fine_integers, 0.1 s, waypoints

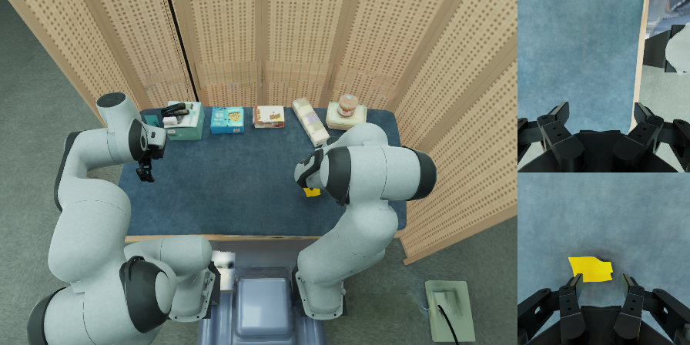R 366 -282 53, 0 0 -100, 8 -100 0, 52. L 309 351 314, -2 1 -100, -100 -2 2, 85. Camera -187 -15 1138, 50 0 -87, -1 -100 0
36561,-28170,5255,-31381,-1206,-71,5198,30926,35073,31396,22394,-21986,-339,8489

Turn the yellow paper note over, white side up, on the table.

36625,-28111,4891,-31387,-1283,-74,5200,30952,35011,31401,22389,-21989,-340,8489
